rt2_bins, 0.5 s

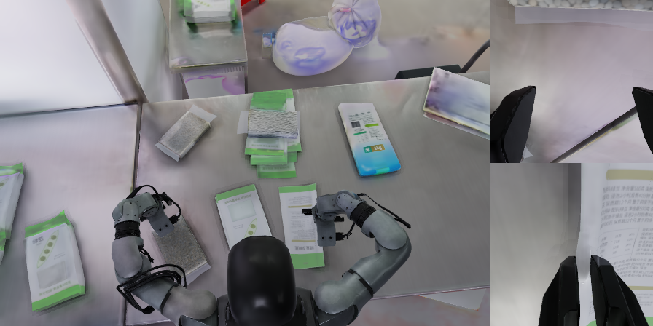R 256 -195 49, 4 -7 -100, 8 100 -6, 8. L 322 302 64, 26 5 -96, -48 87 -8, 65. Camera -17 29 1001, 46 0 -89, -5 -100 -2

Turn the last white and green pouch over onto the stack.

0 130 148 168 146 127 142 255 128 128 128 128 128 128 49
